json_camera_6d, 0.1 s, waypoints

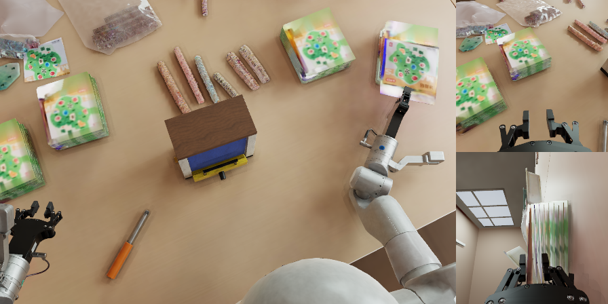R 453 -147 1153, 43 -87 25, 1 28 96, 22. L -388 119 936, 5 -64 77, 100 6 -1, 24. Camera 1126, 0 -28 -96
{"right": {"position": [0.453, -0.147, 1.153], "rotation": [0.904, 0.408, -0.127, 0.006, 0.284, 0.959], "gripper": 0.022}, "left": {"position": [-0.388, 0.119, 0.936], "rotation": [0.041, -0.767, -0.640, 0.998, 0.063, -0.012], "gripper": 0.024}}

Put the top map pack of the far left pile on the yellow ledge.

{"right": {"position": [0.460, -0.157, 1.154], "rotation": [0.903, 0.412, -0.122, 0.000, 0.285, 0.959], "gripper": 0.023}, "left": {"position": [-0.388, 0.119, 0.937], "rotation": [0.043, -0.766, -0.641, 0.998, 0.069, -0.016], "gripper": 0.025}}
